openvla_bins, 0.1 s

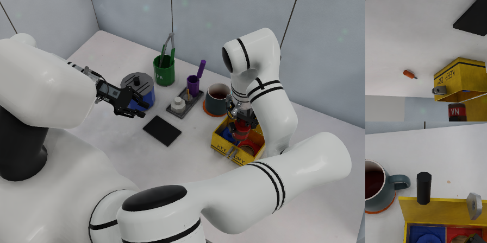R 167 -2 815, 18 36 92, 83 45 -34, 20. L -109 -33 810, 88 43 19, 27 -78 56, 27. Camera 835, 0 -59 -81

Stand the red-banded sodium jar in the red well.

130 129 128 128 128 128 0 128 128 128 128 128 128 107
